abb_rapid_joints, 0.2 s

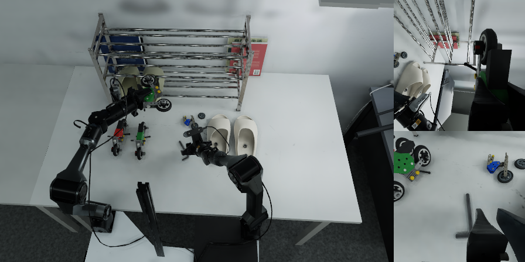R joints 38 102 -46 15 -9 -3, 342 -39 60, 59 39 -71, 46 -88 -10, 27. L joints -7 76 -66 -89 36 1, 386 119 373, 71 -69 -12, 10 -8 99, 23. Camera -349 -123 1351, 51 4 -86, 6 -100 -1
T_ROB_R: MoveAbsJ [37.7,101.9,-46.1,15.3,-9.2,-2.9], vmax, fine, tool0;
T_ROB_R: g_MoveTo 27.0;
T_ROB_L: MoveAbsJ [-7.1,76.4,-65.7,-88.6,35.6,1.2], vmax, fine, tool0;
T_ROB_L: g_MoveTo 22.8;

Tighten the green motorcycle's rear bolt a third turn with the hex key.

T_ROB_R: MoveAbsJ [31.6,98.2,-53.4,9.9,10.8,2.6], vmax, fine, tool0;
T_ROB_R: g_MoveTo 26.9;
T_ROB_L: MoveAbsJ [-7.0,75.7,-65.6,-88.5,34.9,0.3], vmax, fine, tool0;
T_ROB_L: g_MoveTo 0.0;
